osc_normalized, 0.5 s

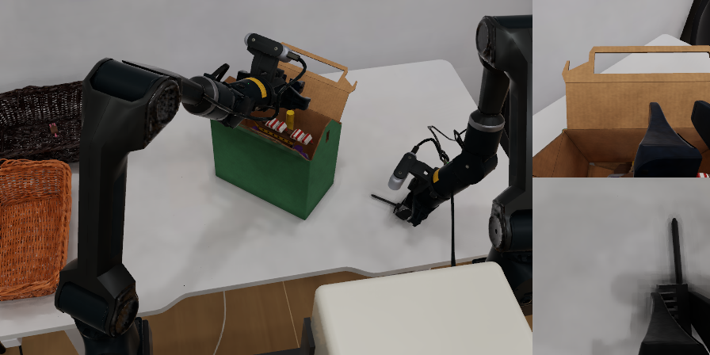R 257 -266 13, 27 32 -91, 77 -63 1, 23. L 423 -48 251, 65 -61 -45, -68 -73 0, 33. Camera -399 157 989, 63 -12 -77, -19 -98 0

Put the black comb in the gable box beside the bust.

[-0.010, -0.012, 0.372, -0.053, -0.074, -0.008, 1.00, -0.111, 0.113, 0.380, -0.017, 0.026, 0.025, 0.32]
